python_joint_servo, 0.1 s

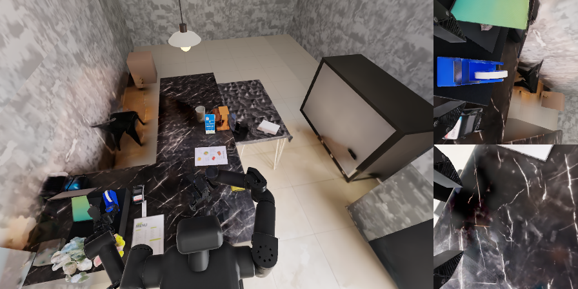R joints -88 -19 97 -85 -161 54 -68, 366 14 233, -9 5 -99, 51 -86 -9, 95. L joints 9 18 44 -113 19 54 -12, 409 625 209, 76 34 -55, 41 -91 0, 92. Camera -84 -60 1397, 63 -4 -78, -8 -100 -1
right.servo_j([-1.531, -0.340, 1.700, -1.476, -2.818, 0.941, -1.185])
right.gripper.move(0.095)
left.servo_j([0.163, 0.319, 0.770, -1.970, 0.323, 0.950, -0.209])
left.gripper.move(0.092)

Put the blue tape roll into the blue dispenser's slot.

finish()
